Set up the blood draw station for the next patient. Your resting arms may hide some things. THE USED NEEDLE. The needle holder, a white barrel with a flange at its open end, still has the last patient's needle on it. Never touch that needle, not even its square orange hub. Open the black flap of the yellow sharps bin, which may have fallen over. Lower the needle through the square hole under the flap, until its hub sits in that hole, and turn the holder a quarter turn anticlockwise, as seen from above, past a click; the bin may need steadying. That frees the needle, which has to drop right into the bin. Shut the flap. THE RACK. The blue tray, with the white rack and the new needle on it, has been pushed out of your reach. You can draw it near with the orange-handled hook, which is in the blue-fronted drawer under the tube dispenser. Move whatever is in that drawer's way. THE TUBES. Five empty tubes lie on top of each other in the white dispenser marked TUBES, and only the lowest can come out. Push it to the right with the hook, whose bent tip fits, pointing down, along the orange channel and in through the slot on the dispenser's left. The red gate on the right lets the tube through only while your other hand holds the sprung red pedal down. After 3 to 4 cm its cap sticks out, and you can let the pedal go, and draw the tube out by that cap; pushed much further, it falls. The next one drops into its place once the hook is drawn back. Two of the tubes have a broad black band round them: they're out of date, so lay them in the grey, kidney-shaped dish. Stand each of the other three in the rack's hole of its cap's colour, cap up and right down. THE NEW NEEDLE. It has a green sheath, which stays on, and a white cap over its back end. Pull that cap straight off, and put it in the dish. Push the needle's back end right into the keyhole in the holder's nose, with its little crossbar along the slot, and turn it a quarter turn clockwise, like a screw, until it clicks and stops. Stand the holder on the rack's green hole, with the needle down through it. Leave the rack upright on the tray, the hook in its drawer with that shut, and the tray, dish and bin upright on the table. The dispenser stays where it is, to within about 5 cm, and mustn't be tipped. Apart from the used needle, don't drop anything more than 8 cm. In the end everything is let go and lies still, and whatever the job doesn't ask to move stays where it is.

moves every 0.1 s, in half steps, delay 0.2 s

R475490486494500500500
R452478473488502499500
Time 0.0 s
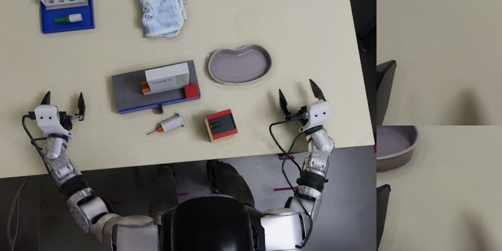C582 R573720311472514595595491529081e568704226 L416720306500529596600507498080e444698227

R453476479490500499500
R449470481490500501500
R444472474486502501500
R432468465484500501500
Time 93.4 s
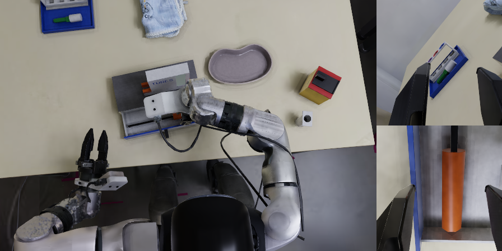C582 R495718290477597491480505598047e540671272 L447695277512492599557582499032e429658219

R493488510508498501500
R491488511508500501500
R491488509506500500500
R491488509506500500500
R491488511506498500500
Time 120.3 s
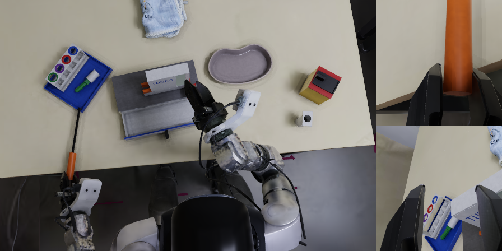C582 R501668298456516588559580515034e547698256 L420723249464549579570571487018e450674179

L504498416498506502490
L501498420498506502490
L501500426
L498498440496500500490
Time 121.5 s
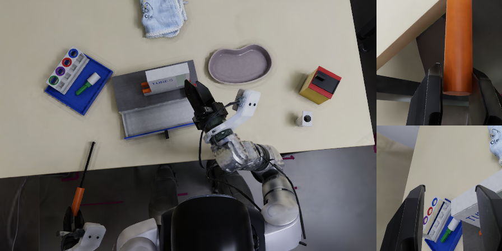C582 R501668298456516588559580515034e547698256 L425723229475548584567571479018e456669174

L489498459494494500490
L488496463494492502490
L490496471494492502490
L490496473494492502490
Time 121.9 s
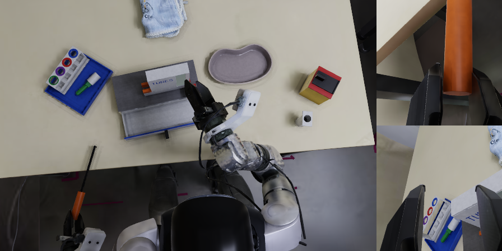C582 R501668298456516588559580515034e547698256 L425723226476548584567571478018e456669174

L490496473494492502490
L488498473494492502490
L488498473494492502490
L488498473494492502490
L488496475494492502490
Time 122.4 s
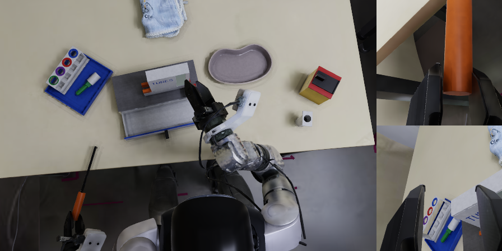C582 R501668298456516588559580515034e547698256 L425723226476549584567571478018e456669174

L488496475494490502490
L487496477494490502490
L488496475494490502490
L486498473494490502490
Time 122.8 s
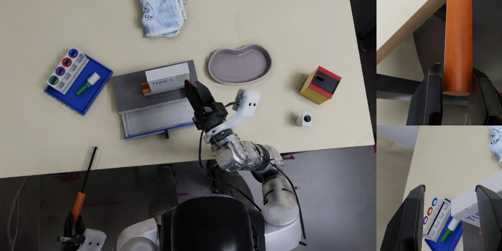C582 R501668298456516588559580515034e547698256 L425723226476548584567571478018e456669174

L486498473494490502490
L486498473494490502490
L488496473494492502490
L488496473494492502490
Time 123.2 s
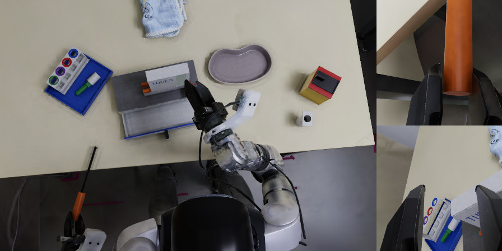C582 R501668298456516588559580515034e547698256 L425723226476548584567571478018e456669174

L488496473494492502490
L488496475494490502490
L488496475494490502490
L488498475494490502490
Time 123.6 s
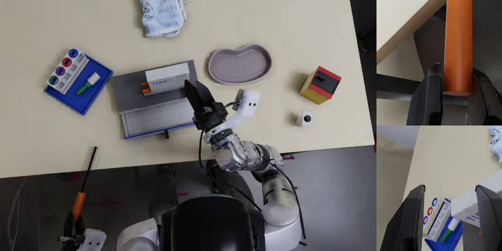C582 R501668298456516588559580515034e547698256 L425723226476548584567571478018e456669174

L486498473494490502490
L486498473494490502490
L486498473494492502490
L488498473494492502490
L488496475494492500490
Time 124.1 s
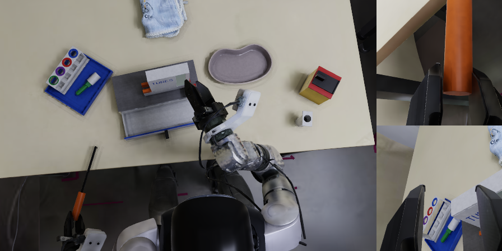C582 R501668298456516588559580515034e547698256 L425723226476548584567571478018e456669174

L487496477494492500490
L488496475494490500490
L488496475494490502490
L488496475494490502490
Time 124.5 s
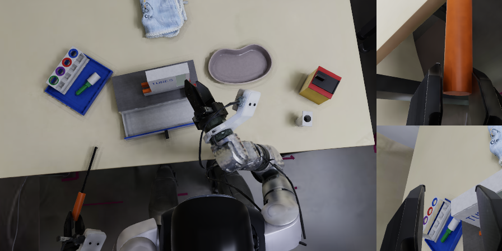C582 R501668298456516588559580515034e547698256 L425723226477549584567571478018e456669174

L488498473494490502490
L486498473494490502490
L486498473494490502490
L487484479494490502490
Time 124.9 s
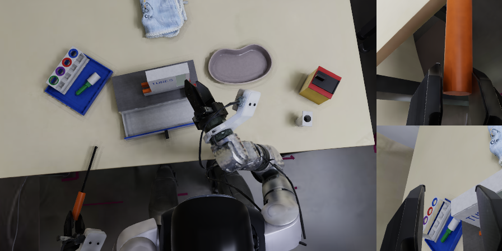C582 R501668298456516588559580515034e547698256 L425723226476548584567571478018e456668174

L487468485494490502490
L486460507494486500490
L484460529496484500490
L487470549496480500490
L486480557494476502490
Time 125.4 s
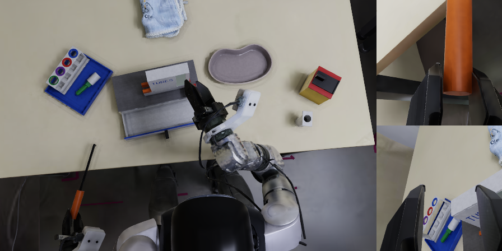C582 R501668298456516588559580515034e547698256 L425718230475549583567571479018e456665174

L489490549492476499490
L489496549490474499490
L489500549490476499490
L489500543490476499490
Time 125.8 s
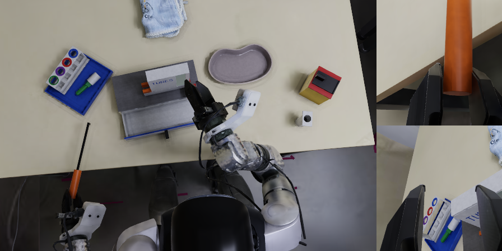C582 R501668298456516588559580515034e547698256 L425715244468549581568571484018e453665176

L490510529490478497490
L491518517490482497490
L491522507490486497490
L492526493490490497490
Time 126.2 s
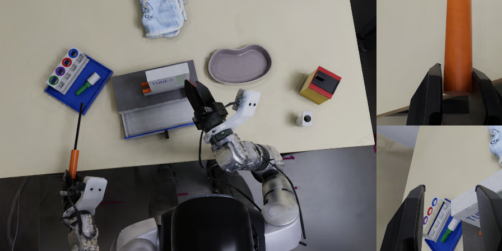C582 R501668298456516588559580515034e547698256 L425714255461549578569572490018e448670179

L495530488490492497490
L495526484492494497490e494494504
L493526480492494497490e494492502
L493526480494494498490
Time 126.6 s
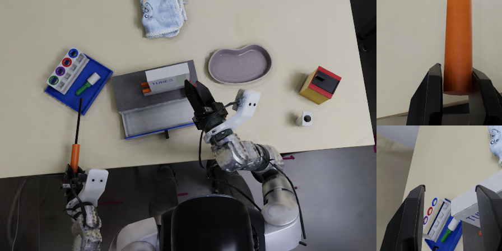C582 R501668298456516588559580515034e547698256 L425716257459550576569571491018e446673182

L493524480494494498490
L495522482494496498490
L495522482494496498490
L495520484494496500490
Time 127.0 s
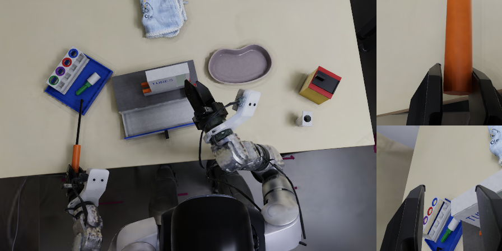C582 R501668298456516588559580515034e547698256 L425720256459551576570571491018e445674183

L495516484494496500490
L495512482494496500490
L493508482494494500490
L495508484496496500490
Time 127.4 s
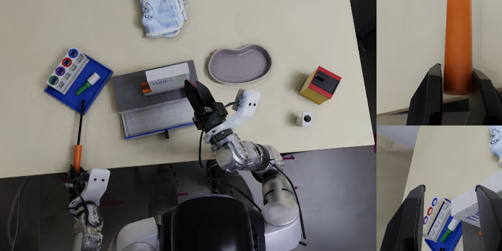C582 R501668298456516588559580515034e547698256 L425721257459551576570571490018e445675184

L495508484496496498490
L495508484496496498490
L495506482494494498490
L493508482494494500490
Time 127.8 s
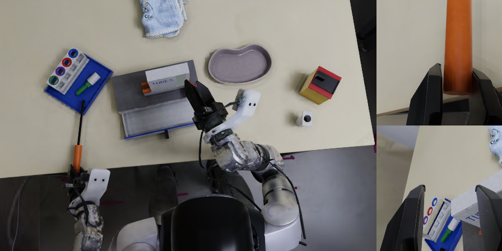C582 R501668298456516588559580515034e547698256 L425721257459551576570571491018e445675184

L493508482494494498490
L493508482494494498490
L493508482494494498490
L493508482494494498490
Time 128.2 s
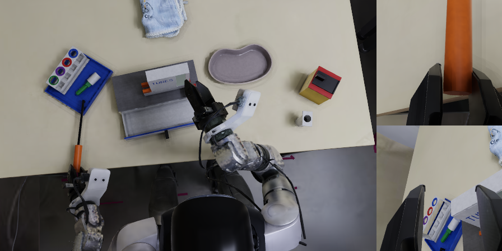C582 R501668298456516588559580515034e547698256 L425721257459551576570571490018e445675184

L493506482494496498490
L495506482496496498490
L495504488
L495504490
L495506488
L497504490
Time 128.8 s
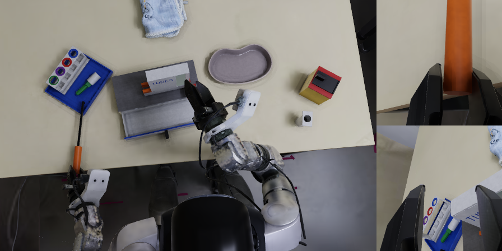C582 R501668298456516588559580515034e547698256 L424722256459552575570571490018e445675183

L497504490
L497504490
L497504490
L497504490
L497504490
L497504490
L497504490
L496502494
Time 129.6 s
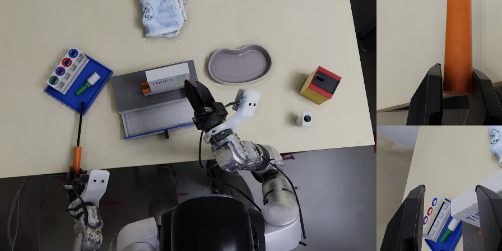C582 R501668298456516588559580515034e547698256 L424722255459552575570570490018e445675183

L498500496
hold
hold
hold
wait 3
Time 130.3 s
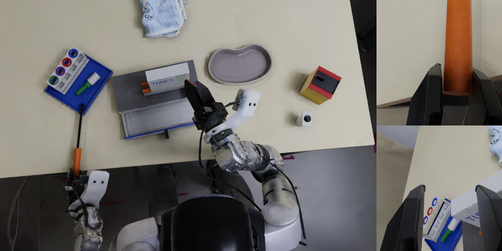C582 R501668298456516588559580515034e547698256 L424722254458552574571570490018e445674183

hold
L498502496
L501502490
L501502484
L501502482500502502490
L497502482
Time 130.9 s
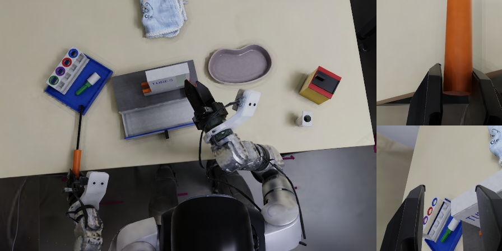C582 R501668298456516588559580515034e547698256 L424722253458553574571569491018e446673182

L495502484500506502490
L487502483
L483500485
L477500482
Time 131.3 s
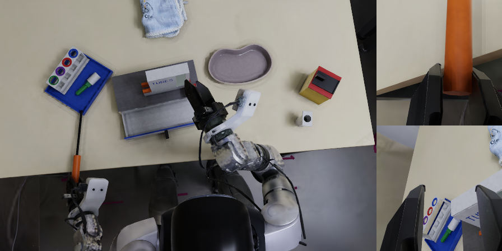C582 R501668298456516588559580515034e547698256 L423723249459553574571570490018e447671180

L473500480
L471502480
L471502480498502500490
L472502476
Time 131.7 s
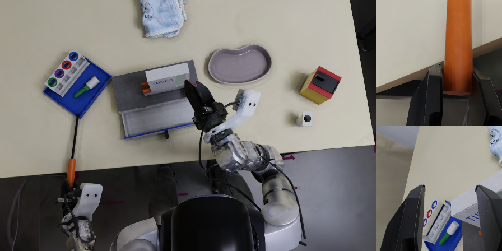C582 R501668298456516588559580515034e547698256 L420722247460552575570570489018e448670180

L474502472
L478502466500502500490
L480502463
L485502457498504500490
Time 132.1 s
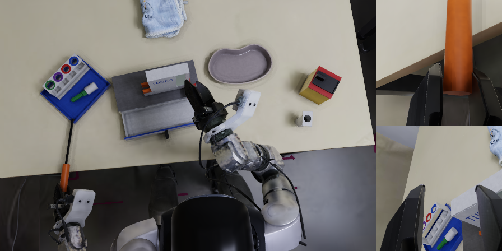C582 R501668298456516588559580515034e547698256 L416722243461552576570570488018e448668179

L487502457498506502490
L491502453498508502490
L493502451498508502490
L497504448498512500490
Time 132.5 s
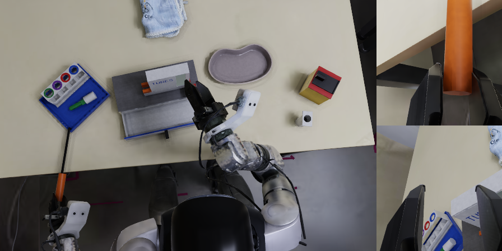C582 R501668298456516588559580515034e547698256 L414722237463552577570570487018e449668178

L499504448498514500490
L502504446496516500490
L503504450496514500490
L502504462496510500490
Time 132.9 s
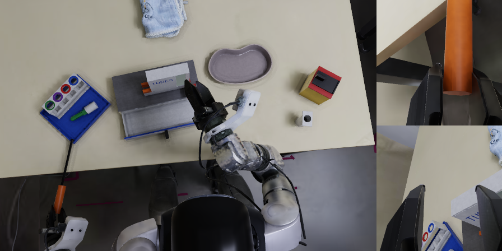C582 R501668298456516588559580515034e547698256 L413723228469551580568571481018e450668177

L502504468498508500490
L502504470498506500490
L502502470498506500490
L500502472
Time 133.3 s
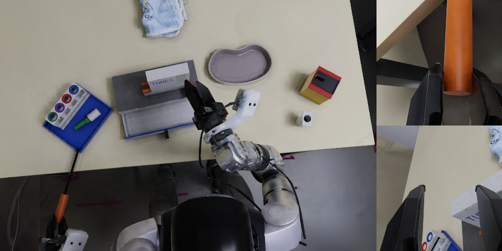C582 R501668298456516588559580515034e547698256 L414723224475551582567571477018e450669178

L502502474
L502502476496502500490
L502502476
L501502480
